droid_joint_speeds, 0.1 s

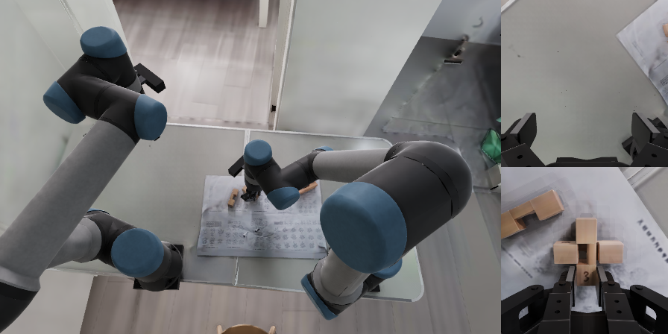R joints -148 -82 138 -146 -90 -17, 245 4 35, -1 1 -100, 76 -65 -1, 18. L joints -204 -118 117 -89 -89 17, 322 318 321, 0 1 -100, -66 -75 -1, 85. Camera -170 16 1008, 47 1 -88, 1 -100 0

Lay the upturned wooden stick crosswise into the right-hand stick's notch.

[-0.01, 0.00, 0.00, -0.01, 0.01, -0.01, 0.63, 0.00, 0.00, 0.00, 0.00, 0.00, 0.00, 0.00]
